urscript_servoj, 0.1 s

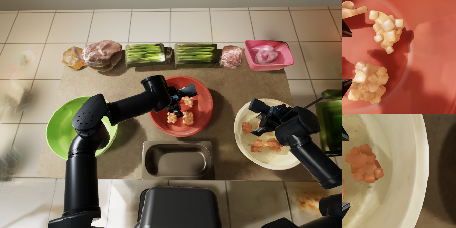R joints -43 -66 51 -104 -7 53 67, 452 -373 71, 10 20 -97, 91 -42 0, 81. L joints -82 17 -92 -76 55 62 -30, 521 8 63, 8 -31 -95, -95 -30 2, 58. Camera 147 7 947, 37 4 -93, 6 -100 -2
servoj([-0.7568, -1.1536, 0.8969, -1.8183, -0.1267, 0.9317, 1.1749]) # right
rq_move(62) # right
servoj([-1.4328, 0.3039, -1.6049, -1.3212, 0.9644, 1.0823, -0.5261]) # left
rq_move(116) # left

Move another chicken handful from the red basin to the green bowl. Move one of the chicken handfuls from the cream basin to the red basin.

rq_move(64) # right
servoj([-1.4436, 0.3291, -1.6337, -1.3814, 0.9341, 1.0365, -0.5633]) # left
rq_move(97) # left
